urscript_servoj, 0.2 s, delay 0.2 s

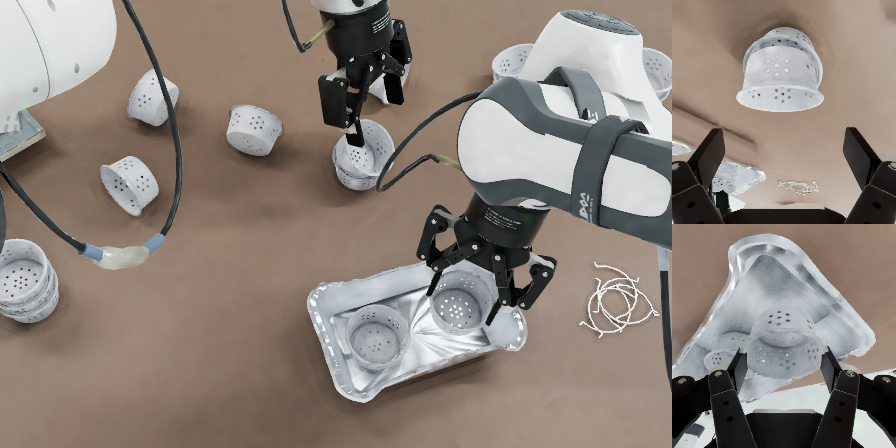R joints 6 -3 16 -135 21 114 37, 349 -181 72, -38 17 -91, -43 -90 1, 68. L joints -16 55 -44 -54 11 97 -102, 563 -81 102, -32 -27 -91, 83 -54 -13, 88. Camera 2 -2 867, 48 -4 -88, 4 -100 7
servoj([0.1106, -0.0579, 0.2792, -2.3622, 0.3607, 1.9853, 0.6534]) # right
rq_move(57) # right
servoj([-0.2721, 0.9576, -0.7717, -0.9463, 0.1980, 1.6863, -1.7716]) # left
rq_move(0) # left

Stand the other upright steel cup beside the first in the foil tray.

servoj([0.1106, -0.0454, 0.2786, -2.3461, 0.3651, 1.9799, 0.6504]) # right
rq_move(174) # right
servoj([-0.2671, 0.9481, -0.7721, -0.9640, 0.1988, 1.6914, -1.7768]) # left
rq_move(1) # left
